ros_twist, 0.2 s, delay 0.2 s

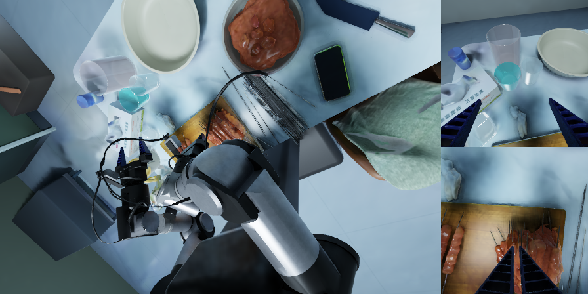R 313 48 118, 33 1 -94, 11 -99 2, 10. L 443 230 240, 83 -10 -56, -13 -99 -2, 103. Camera 392 -399 787, -19 51 -84, -60 -74 -32

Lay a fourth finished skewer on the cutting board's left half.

right_twist: {linear: {x: -0.003, y: -0.008, z: 0.002}, angular: {x: 0.00, y: 0.00, z: 0.00}}
right_gripper: {position: 0.009}
left_twist: {linear: {x: 0.000, y: 0.000, z: 0.000}, angular: {x: 0.00, y: 0.00, z: 0.00}}
left_gripper: {position: 0.103}
